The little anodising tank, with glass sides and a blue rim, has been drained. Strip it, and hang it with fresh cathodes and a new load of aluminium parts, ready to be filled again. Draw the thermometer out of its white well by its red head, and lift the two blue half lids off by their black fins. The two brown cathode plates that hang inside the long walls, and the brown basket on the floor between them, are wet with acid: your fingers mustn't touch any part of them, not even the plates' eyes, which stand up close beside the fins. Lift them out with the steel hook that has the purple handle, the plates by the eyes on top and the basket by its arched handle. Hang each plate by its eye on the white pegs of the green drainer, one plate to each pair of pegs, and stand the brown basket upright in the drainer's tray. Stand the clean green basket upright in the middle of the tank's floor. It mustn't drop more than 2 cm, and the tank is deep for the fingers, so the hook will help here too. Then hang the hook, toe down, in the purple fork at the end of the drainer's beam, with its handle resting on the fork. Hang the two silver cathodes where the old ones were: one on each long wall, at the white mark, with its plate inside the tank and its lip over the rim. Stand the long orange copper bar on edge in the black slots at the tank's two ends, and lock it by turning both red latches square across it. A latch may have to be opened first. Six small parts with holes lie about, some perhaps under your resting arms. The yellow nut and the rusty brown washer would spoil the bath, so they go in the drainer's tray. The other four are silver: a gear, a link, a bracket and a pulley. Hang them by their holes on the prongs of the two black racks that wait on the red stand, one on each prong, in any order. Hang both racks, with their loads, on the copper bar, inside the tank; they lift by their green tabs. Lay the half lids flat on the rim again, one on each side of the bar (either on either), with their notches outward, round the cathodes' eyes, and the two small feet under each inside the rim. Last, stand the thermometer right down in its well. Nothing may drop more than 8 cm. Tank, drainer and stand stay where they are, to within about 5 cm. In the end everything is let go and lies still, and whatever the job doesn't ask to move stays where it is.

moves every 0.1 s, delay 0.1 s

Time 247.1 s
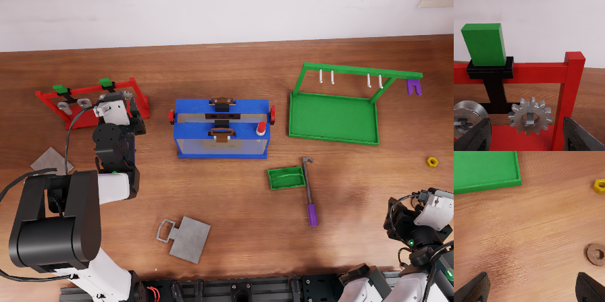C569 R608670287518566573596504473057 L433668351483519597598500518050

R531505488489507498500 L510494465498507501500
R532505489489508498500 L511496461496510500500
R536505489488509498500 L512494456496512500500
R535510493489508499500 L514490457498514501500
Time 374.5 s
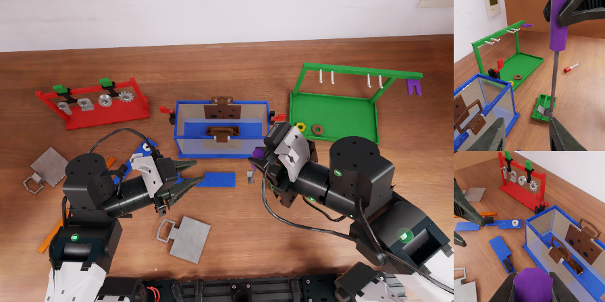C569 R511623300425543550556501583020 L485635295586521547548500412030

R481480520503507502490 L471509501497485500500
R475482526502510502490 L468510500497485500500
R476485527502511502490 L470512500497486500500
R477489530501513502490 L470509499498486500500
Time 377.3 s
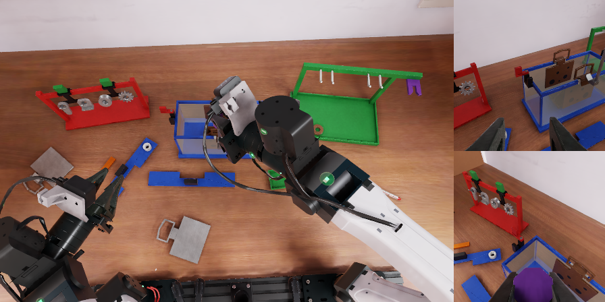C569 R495622321435542563570500572020 L448636294540521589591501459030

R502502501 L498504501
R502502501 L498503501
R501502501 L499502501
R501502501 L499502500
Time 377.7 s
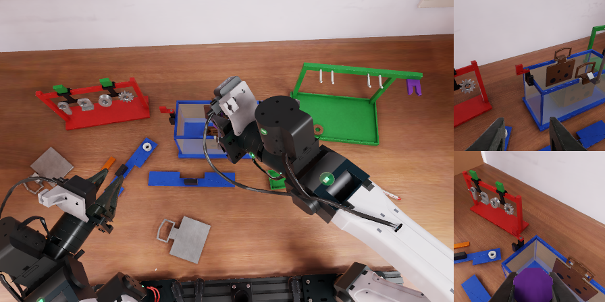C569 R495622321435542563570500572020 L447636294539521589591501459030

R501502501 L499502500
R501502501 L499502500
R501502501 L500502500
R501502501
L500502500
L500502500
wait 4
R502502503500499500490
R504503506502498500490
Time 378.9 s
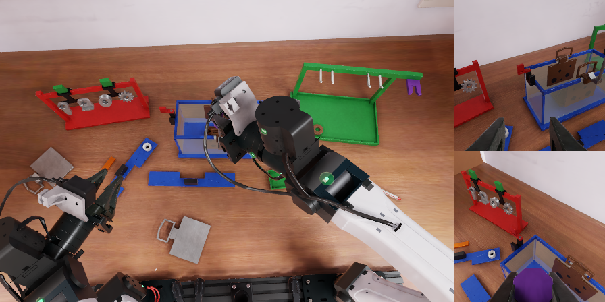C569 R495623321435542564570500571020 L447637294539521589591501459030

R504503507503498501490
R503503505503498501490
R502503504503498501490
R504504506503499500490
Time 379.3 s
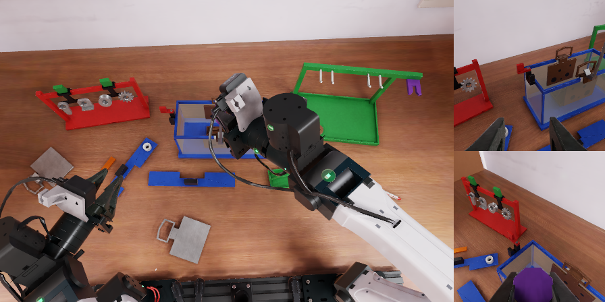C569 R496622323432537564569501573020 L447637294539521589591501459030

R505503507502501500490
R502500503
hold
hold
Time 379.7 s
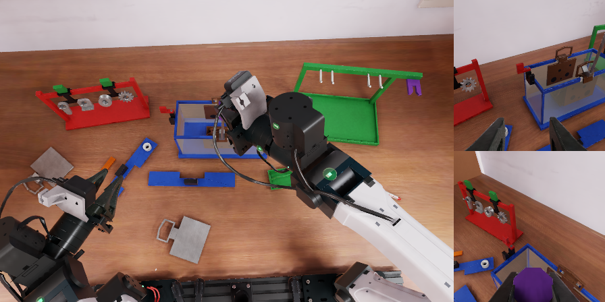C569 R498622325433536565570500571020 L447637294539521589591501459030

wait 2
R497494504
R494488508499500498490
R492486509498500497490
R492485509499500498490
R493482507500500499490
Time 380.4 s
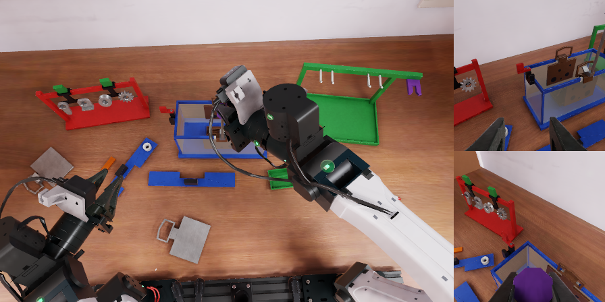C569 R496622327435541564570500572020 L447637294539521589591501459030

R493479505501500499490
R494476503
R495474502
R498472503502500501490
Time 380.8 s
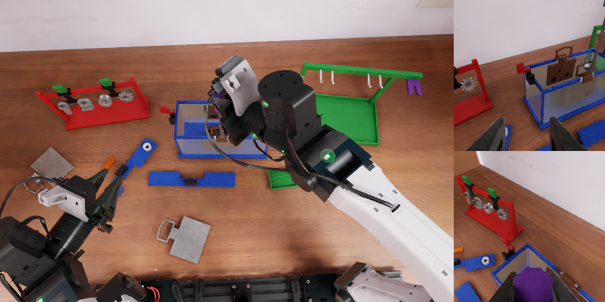C569 R496618328435543563570500572020 L447637294539521589591501459030

R499472505
R498466506503499501490
R498460508503499501490
R499452507503499502490
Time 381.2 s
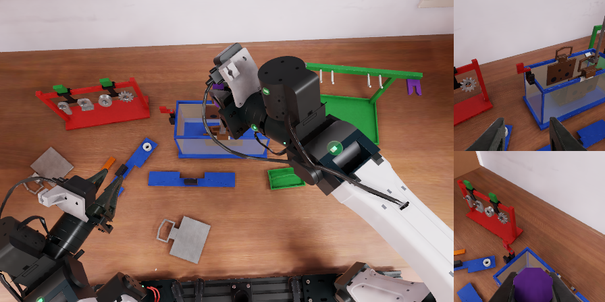C569 R496611329436545563570500571020 L447637294539521589591501459030

R498446505503499502490
R497441501503498503490
R496437500504498503490
R496441499504498503490
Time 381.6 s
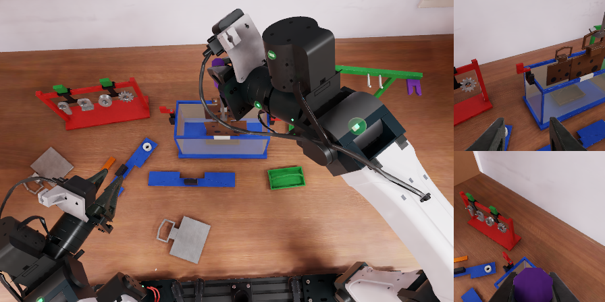C569 R496596330437545563570500571020 L447637294540521589591501459030

R497445499503499502490
R507457490503499502490
R516464483504499503490
R517474482504499503490
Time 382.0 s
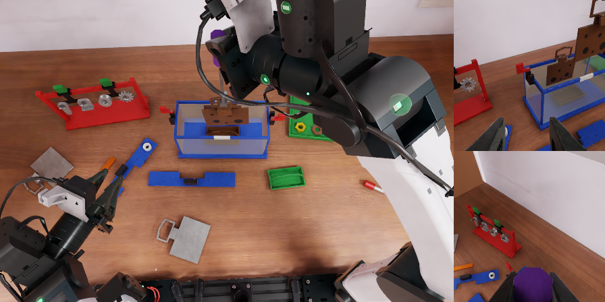C569 R497584329437545563570499571020 L447637294540521589591501459030

R524479475504499503490
R532482467504499503490
R528487469504499503490
R528490470503498502490
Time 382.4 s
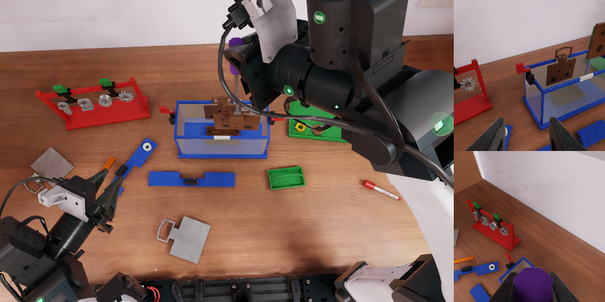C569 R506582322437544564571499570020 L447637294540521589591501459030

R528496471
R530500471500498500490
R533498470
R536495472501499501490
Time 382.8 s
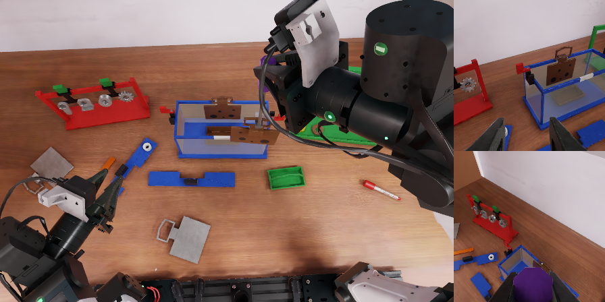C569 R516582315438545564572499570020 L447637294540521589591501459030

R534496474
R534497479
R535498483501497501490
R533498486501497501490
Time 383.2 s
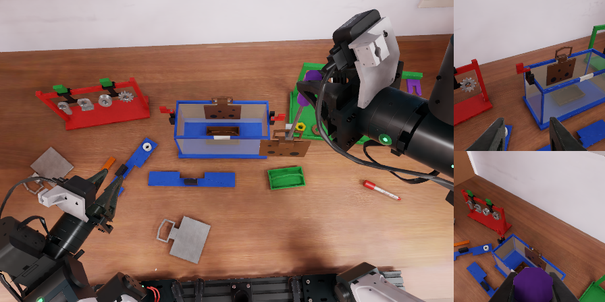C569 R531582311441545568575500566020 L447637294540521589591501459030

R531495490502496501490
R531492494503495501490
R529488496505494501490
R523492502505493502490
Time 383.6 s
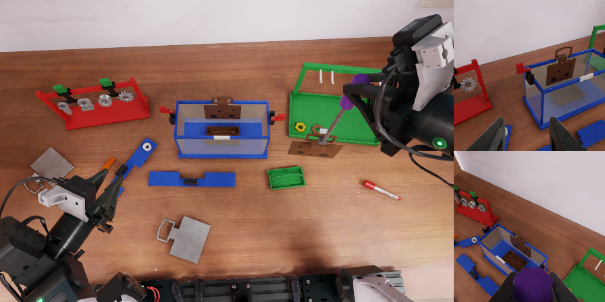C569 R547583311445546570579501561020 L447637294540521589591501459030

R519502508504492502490
R519511512501493502490
R512513510499493502490
R508517515500493502490
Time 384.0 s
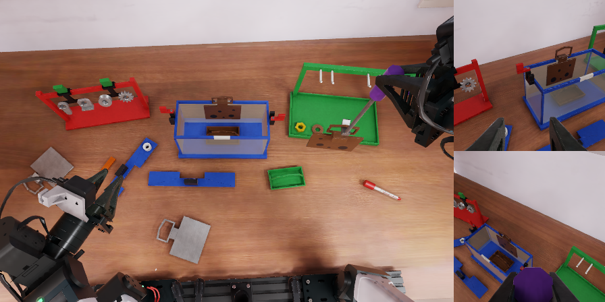C569 R556585316445545571579500561020 L447637294540521589591501459030

R506520521501494502490
R507522525502495502490
R504526528500497502490
R501529528499498502490
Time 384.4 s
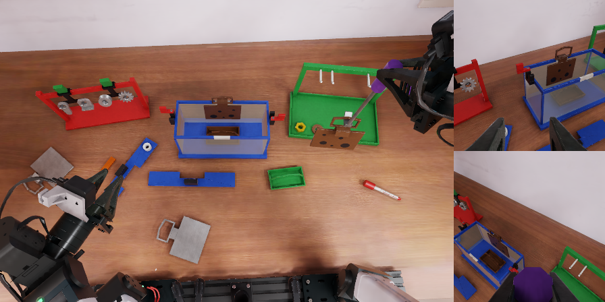C569 R560592325444543570578499563020 L447637294540521589591501459030

R499530528498498502490
R498532529496499502490
R498534530496499502490
R497534529496499502490
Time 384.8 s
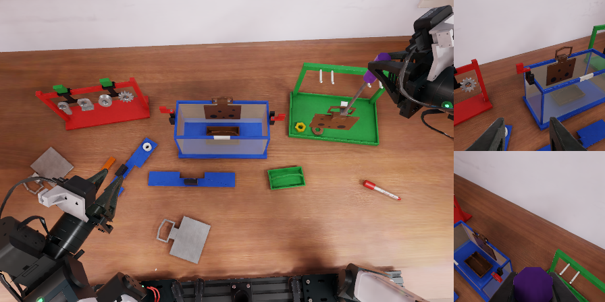C569 R561601335444543571578498563020 L447637294540521589591501459030

R498533530497500502490
R498532531497500502490
R497526525497500502490
R497516526498499502490
